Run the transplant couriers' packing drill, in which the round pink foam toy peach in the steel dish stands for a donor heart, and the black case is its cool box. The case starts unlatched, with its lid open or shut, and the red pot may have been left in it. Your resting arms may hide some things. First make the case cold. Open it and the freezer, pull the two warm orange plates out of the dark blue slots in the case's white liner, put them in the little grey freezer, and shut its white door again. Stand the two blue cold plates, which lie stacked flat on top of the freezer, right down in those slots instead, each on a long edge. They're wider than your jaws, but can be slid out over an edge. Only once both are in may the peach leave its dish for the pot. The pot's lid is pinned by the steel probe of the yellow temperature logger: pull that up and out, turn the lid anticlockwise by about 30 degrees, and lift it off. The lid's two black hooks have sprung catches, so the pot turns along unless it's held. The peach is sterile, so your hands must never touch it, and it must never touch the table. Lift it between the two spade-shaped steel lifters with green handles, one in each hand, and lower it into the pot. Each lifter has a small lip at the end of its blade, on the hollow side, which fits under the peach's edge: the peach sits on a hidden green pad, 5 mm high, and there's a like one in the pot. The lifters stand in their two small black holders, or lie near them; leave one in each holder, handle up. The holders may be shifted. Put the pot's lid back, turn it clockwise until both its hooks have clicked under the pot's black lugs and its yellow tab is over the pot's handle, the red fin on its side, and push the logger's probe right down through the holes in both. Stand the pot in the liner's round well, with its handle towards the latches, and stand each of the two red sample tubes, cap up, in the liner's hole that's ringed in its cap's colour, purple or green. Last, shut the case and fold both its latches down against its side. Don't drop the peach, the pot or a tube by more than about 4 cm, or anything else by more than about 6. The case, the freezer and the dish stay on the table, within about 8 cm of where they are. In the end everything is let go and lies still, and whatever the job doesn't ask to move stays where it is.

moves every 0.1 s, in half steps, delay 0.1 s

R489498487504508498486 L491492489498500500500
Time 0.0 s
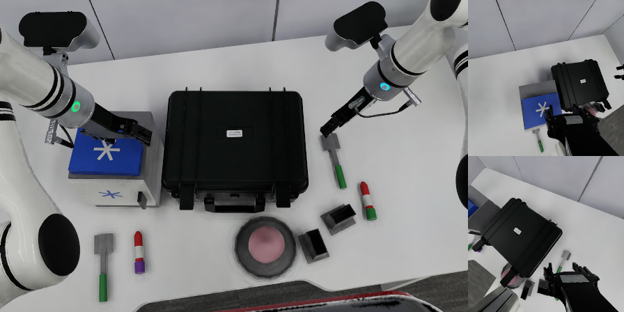C565 R548668343479597508578512562062e566592283 L457653326524596517596479483061e452595268

R481496472506516497486 L482482478494502497500
R464504444508522497492 L474480459492498501463
R455504431512528497500 L472484443489496505462
R446504422514530500500 L494520429493490513475
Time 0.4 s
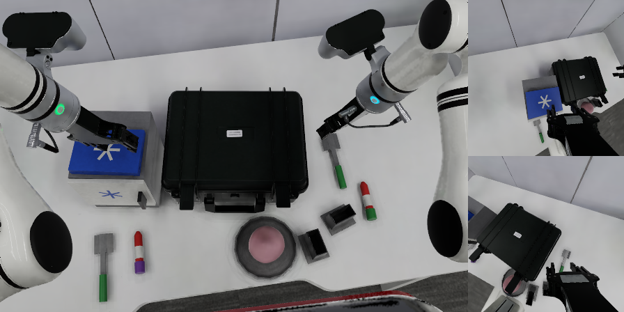C565 R545666338484597518586505551049e562603274 L453649320524596513596478484040e451596266

R444504421514530500500e537562420 L512550427500484522493
R456504425514532504500 L527574437502486520500e511580415
R473500433516534502500 L523580458506488517500e459570411
R469496434518534502500 L513576475507494513500
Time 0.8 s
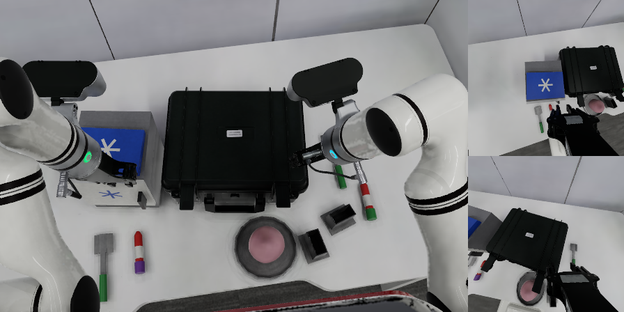C565 R533665323490594533595499530049e565614258 L455659308508598516600492496024e454608255

R465496436518532504500 L507562489507496511500
R470494444518530504500 L506542499505496507500
R473492451518526504500e506498505 L506530499504498504500
R482494466514518502500e500494514 L502516500
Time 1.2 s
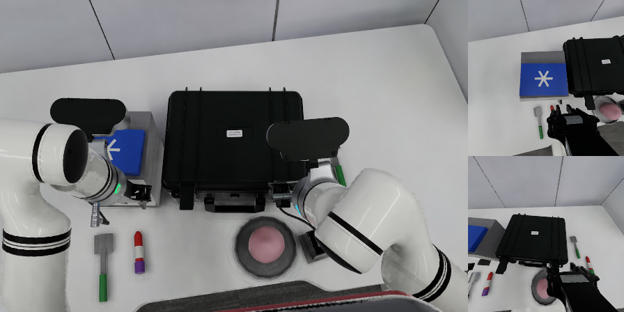C565 R524665309497588547600500507049e568617252 L457670306501598520600499499024e449614245

R490494483510512499500 L498506498e472498499
R495494493504506500500 Le473496503
R496498498 L494502501
hold
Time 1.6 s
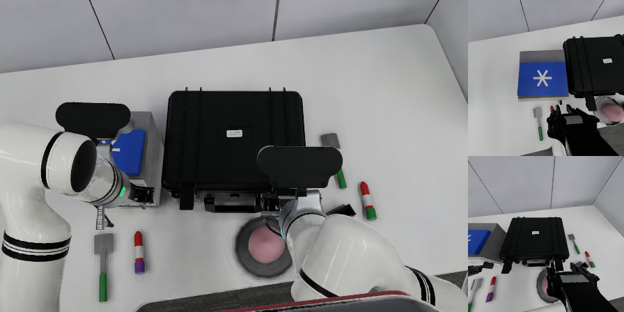C565 R522664306500586551600500500049e567617253 L457672306500598521600500499024e446614244

hold
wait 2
R500516502502500498500 L498516504
R500532504504500498500 L499530506
R504542504 L499538506
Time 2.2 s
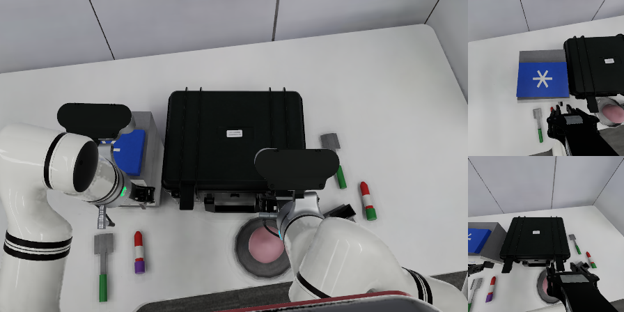C565 R521666306500585552600500501049e568617254 L457674307500598521600500499024e446614244

R508546505504502500500e530492519 L503542508e472498497
R506538503e527486531 L501536506e464494500
R511526511 L493526505
R503512508500500498460 L496514502500500500476
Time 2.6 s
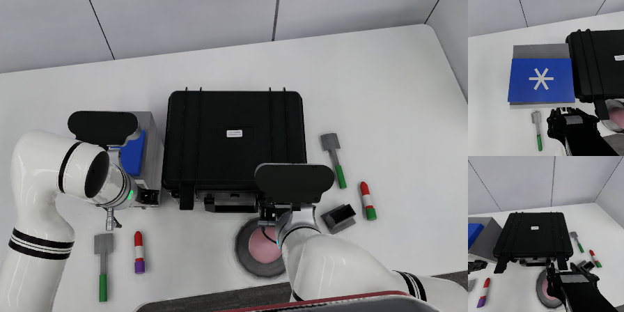C565 R522674306500584554600500500049e572616255 L457681309500598521600500499024e442614243

R502504500500500500460 L500504500500500500476
R500500500500500500465 L500500500500500500488
R502500500500500500479 L500500500500500500494
R502500500500500500479 L500500500500500500494
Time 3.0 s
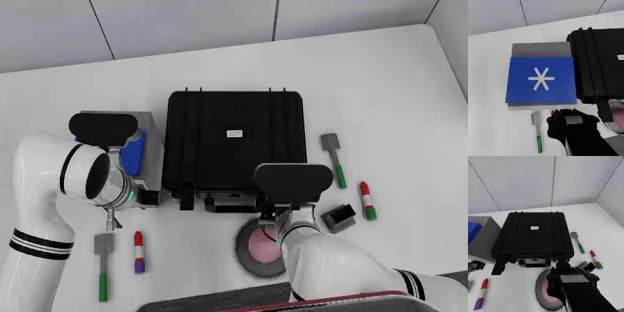C565 R522675307500584554600500500022e573616256 L457683309500598521600500499007e442614243

R502500500500500500479 L500500500500500500494
R502486502 L497500490500510500494
R501472506 L494500479500520500494
R501460508e495478546 L491500473500526500494e445494484
R501454512e494470554 L489500469500530500494e435490483
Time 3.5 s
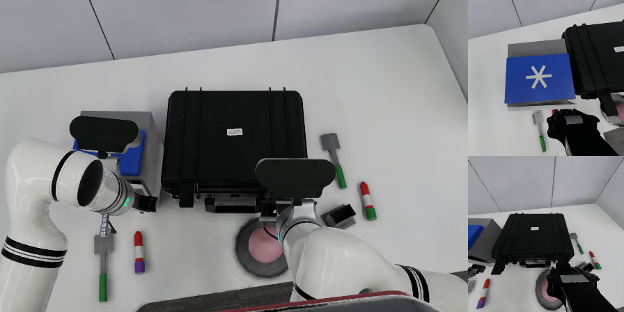C565 R522672307500585553600500500022e572615258 L457683306502598521599500489007e439615240

R501434526500500498490 L479500455500546500494
R500418534498500498490 L470500444500558500494
R499412544 L460500445500562500494
R498412552e486442569 L453500449500562500494
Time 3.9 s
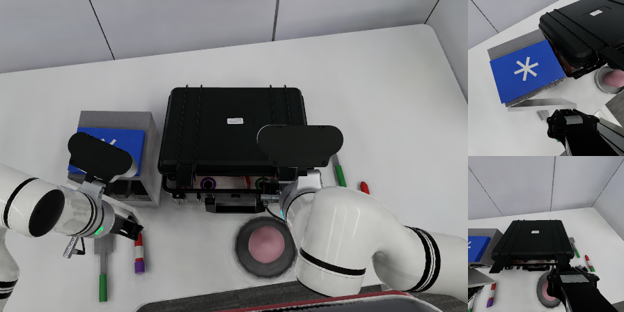C565 R522658311500586551600500500022e569608268 L452683296510598518588500453007e425612234

R499416562502500500490e494430574 L447500454500562500494
R500416572 L442500459500564500494
R499426578502500500490 L437500469500564500494
R499434580 L434500475500562500494
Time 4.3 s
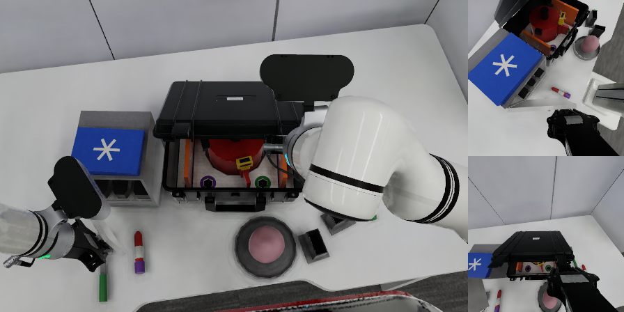C565 R522643323500587550600500500022e567597280 L441683287517598511555500417007e412605228

R501440587500500500490e499432542 L431500484500562500494
R500446591e500430538 L428500492500562500494
R501454597 L434500501500558500494
R501462597500502500490 L439500507500554500494
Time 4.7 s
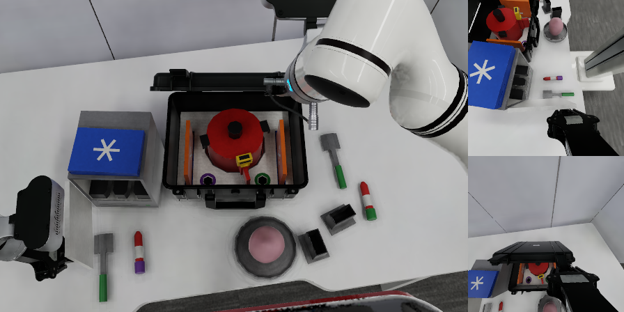C565 R522631340500587549600500501022e566584287 L427683284521598502509500400007e404597230

R502476595 L455500509500540500494
R502486593 L469500509498526500494
R503496579496502500490 L485500504498514500494
R503502567
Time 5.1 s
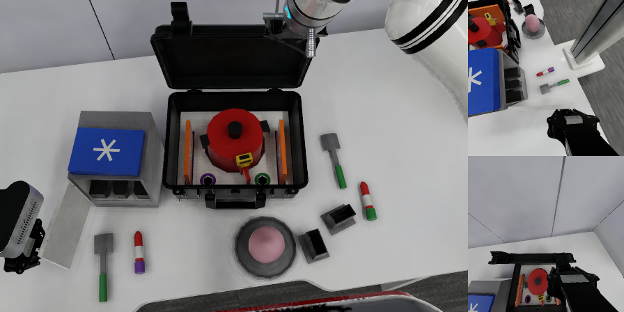C565 R521626360499587549600500501022e562574291 L418683285521598496482500402007e402592236

R503506547 L498500500500500500518
R503506530 L498500500500500500518
R503504512 L500500500500500500514
R504504500
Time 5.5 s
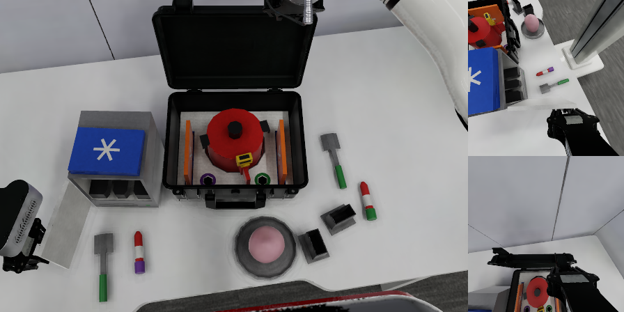C565 R521626370499588548600500501022e556567292 L418683285521598496482500402022e402592237

R504504496498502500519 L498488500
R504504496498502500519 L494478501
R504504498498502500515 L492468501
L492462501
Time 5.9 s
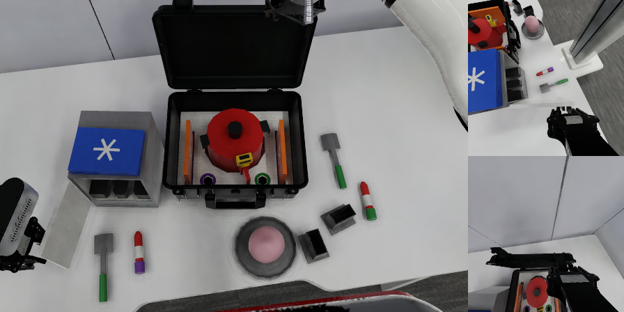C565 R522627370500588547600500500038e556566292 L417680285521598496482500402023e401591236

R497484492 L496468504
R496468481 L496478504
R500466482 L500488502
R504472486 L500494502
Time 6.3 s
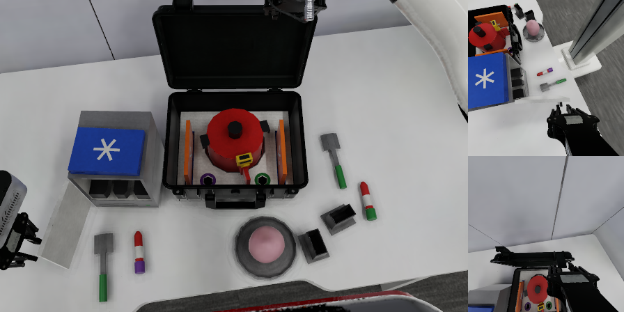C565 R521623367500588547600500500039e556566292 L416675285521598496482500402023e400589236

R503486492
R500496498
hold
hold
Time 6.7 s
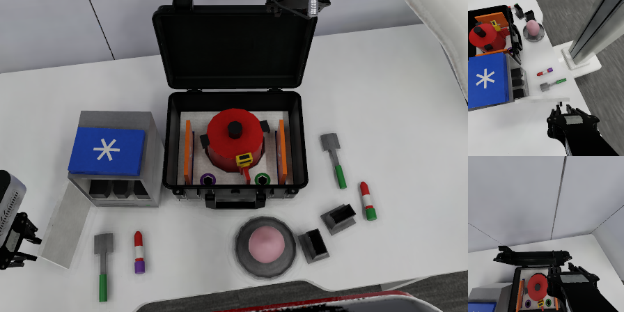C565 R522621366500588547600500500039e557565292 L416674285521598496482500402023e399588236

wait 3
R502514486496500500483 L497484508507506507500
R503528472494500499483 L492468515515512512500
R503556454490498499489 L493446525526522517500
R506578442488498499500 L496430534534528522500
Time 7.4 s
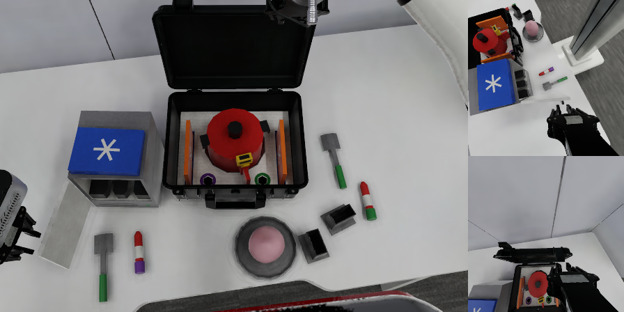C565 R522624363500589545600500500024e559568292 L416669288515599503475507403023e398587234

R508604443488498497500 L536436536538540522500
R510618447490498497500 L570448536540550520500
R505624450492500499500 L601472529539552514500
R505626454492500501500 L612492524535548512500
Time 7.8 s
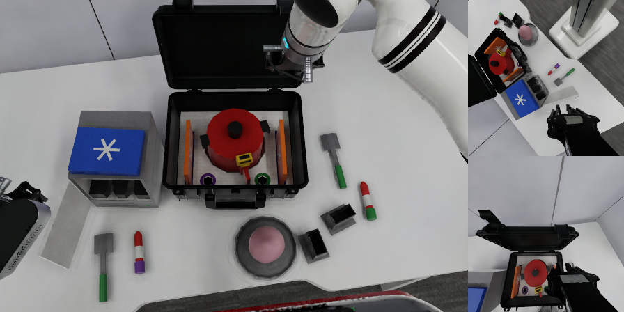C565 R523644352501592539600499501023e563581289 L426656296505596528444526421023e396586229

R505620456494500501500 L623504520531546509500
R506614460494500501500 L622508522529544509500e543562511
R502594466 L622514522529544513500e555566516
R503578472 L622518524529542515500
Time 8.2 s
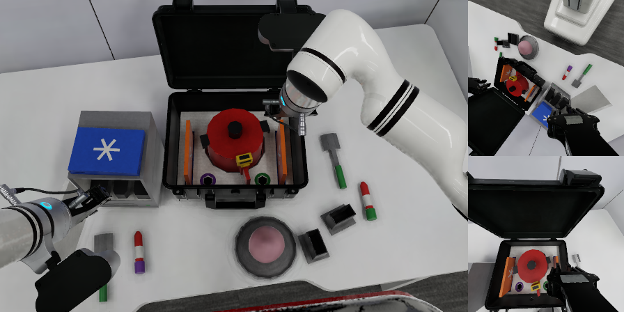C565 R524666345500593536600499501023e565593282 L450657301509588547419534452023e402595229

R502556480498500500500 L615530533530542521500
R502540484 L606542540529542527500
R501518494 L577556547525532533500
R500508496 L552564556522524537500
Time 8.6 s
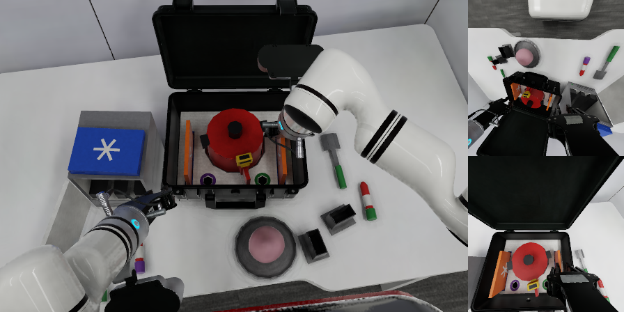C565 R524676341500594535600499502023e565598279 L470665308509579561404524484023e415606235

L533560550518518534500
Re503490508 L526548541515514528500
Re505488511 L517534528510508519500
R501496506 L516524520505506513500
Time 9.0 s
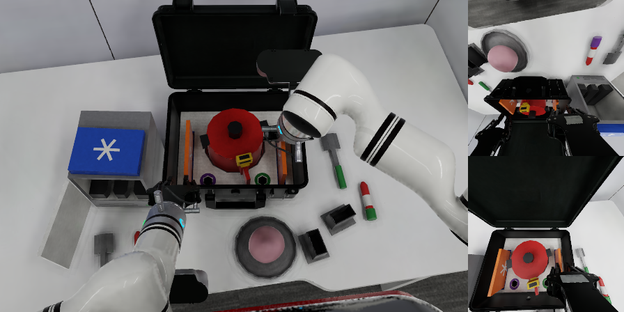C565 R524678340501594534600499502023e565598279 L475677318499572569400502497023e427611240

R501498506 L511512509501504506500e514498516
R502500502 L508504501
hold
hold
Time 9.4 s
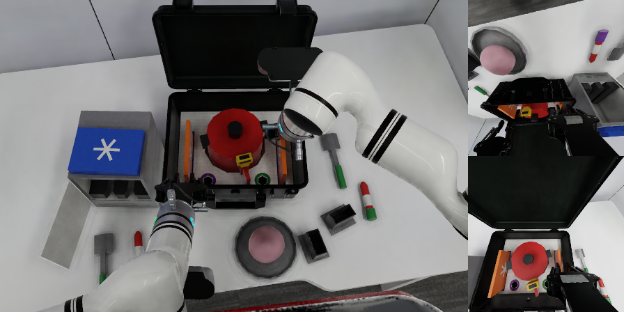C565 R524677341500594535600499501023e566597280 L477679319498571571400498499023e431612242

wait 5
R500516504 L499510512
R499530508498500502500 L500522522500500496500
R499540508 L503528528
R495540511 L505528531
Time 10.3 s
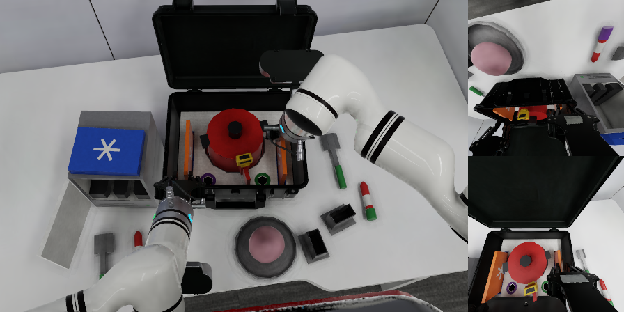C565 R525681342500594534600499501023e565597280 L476682322498571571400498499023e431611243

R493534509 L507522527
R493524507 L510518519e510492521
R494512503500500502478 L505512507500500498476e502492516
R496504498500500500478 L502502502500502500476
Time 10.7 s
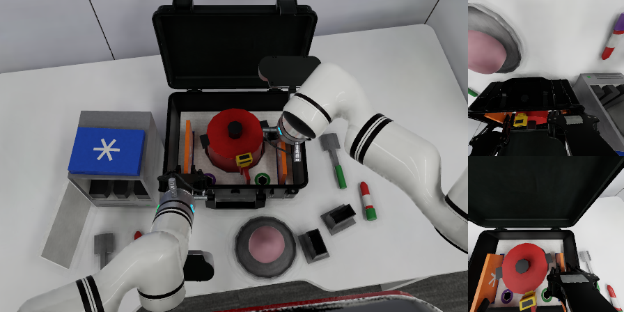C565 R525687345500594534600500501017e561597279 L477687327499571571400500498018e433611246

R496500498500500500489 L500500502500500500488
R500502498500500500493 L500498502500500500493
R500502500500500500493 L500498500500500500493
R500500500500500500493 L500498500500500500493
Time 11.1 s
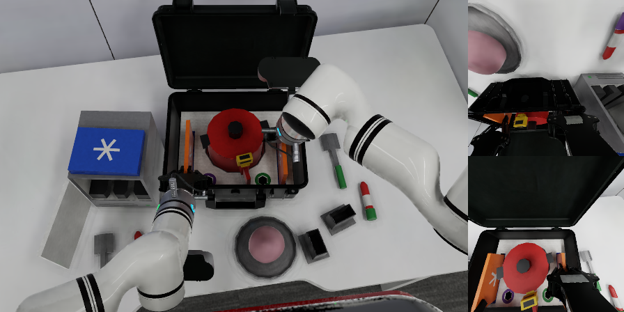C565 R524687344499594534600500501008e561597279 L477687327499571571400500499008e433610247

R500486500 L498480502
R500470498 L498462502
R502454500e522480517 L498440504
R504446502e522474521 L500430502
R504432504 L498412504
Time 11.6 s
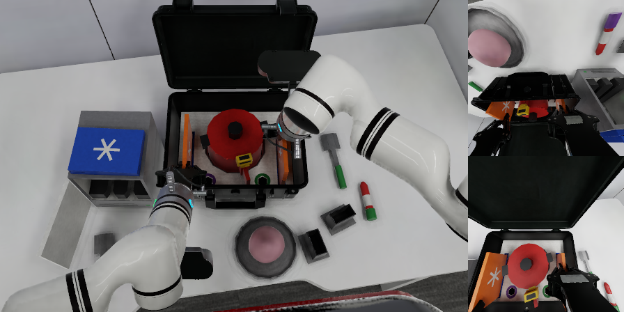C565 R524681344499594534600500502008e564595281 L477678327499571570400500499008e430608248

R501424506 L500400502
R499430506 L487408489510500483493
R501438506 L477426471520498468493
R500454504 L458446447522496466493
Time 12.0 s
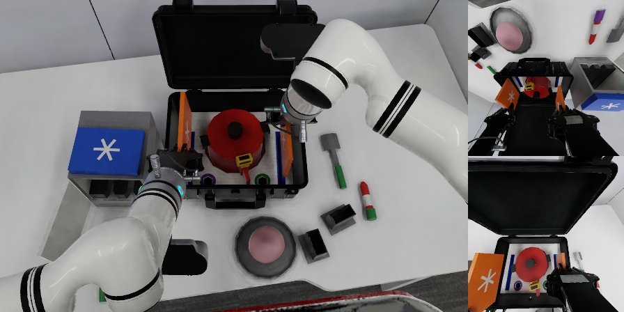C565 R524668344499594534600500501008e567590284 L476659325505567574400509499008e422604247

R500466504 L461448433524500466493e412486370
R500482502 L459454415525498477493e438488350
R500492502 L459458401525494489493
L464468387520492498493
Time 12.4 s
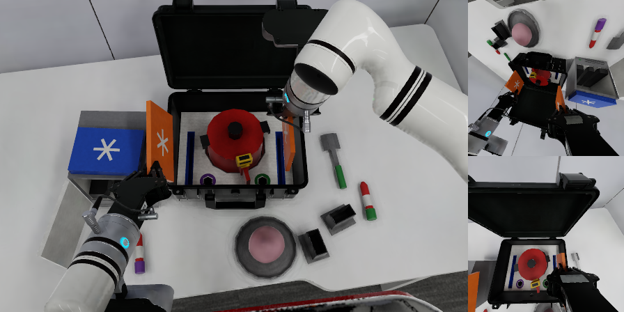C565 R525662344499594534600500502008e568588286 L468649310515550585404529500008e407602220

L461476383515490508493
L457496383502492514493
L454514384494492521493e529440366
L450556420479496526493e530462411
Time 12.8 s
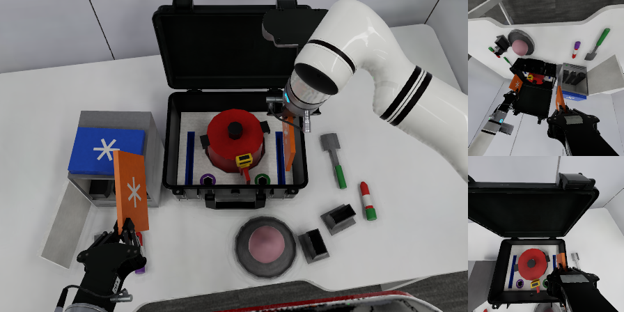C565 R525662344499594534600500501008e568588286 L460646286507545589403523497008e408596191

L455596449467500527493
L462600498470504519493
L476598532474508513493
L485574547483508508493e489536567
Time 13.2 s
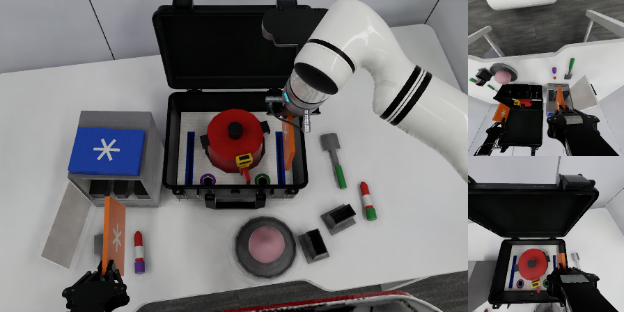C565 R524662344499594534600500501008e568588286 L451665278499563577400504496008e410595186

L492562539485508504493e494526556
L499542530492506501493
L502526522496504502493
L505510513
